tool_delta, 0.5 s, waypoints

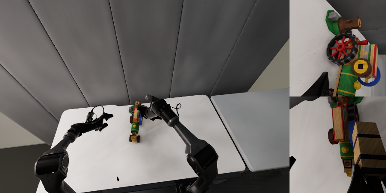R -9 703 456, -28 88 39, 90 38 -22, 31. L -264 805 488, 59 53 61, 52 -83 22, 90. Camera 1007, -2 76 65, 100 3 0

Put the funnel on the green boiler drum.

R464459522498468615469 L500500500500500500501
